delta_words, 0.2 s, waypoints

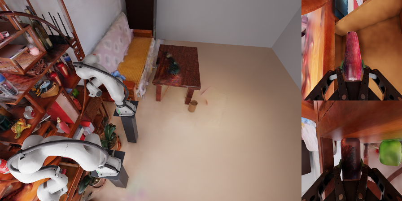R -777 1288 1288, -63 32 70, -74 1 -67, 62. L -813 1440 250, -42 73 54, 82 56 -12, 61. Camera 1499, 0 78 63, 100 0 0

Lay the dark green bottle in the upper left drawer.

R right 18 up 24 near 29 tipnear 1 close 39 L left 4 down 19 near 1 tipleft 1 close 40
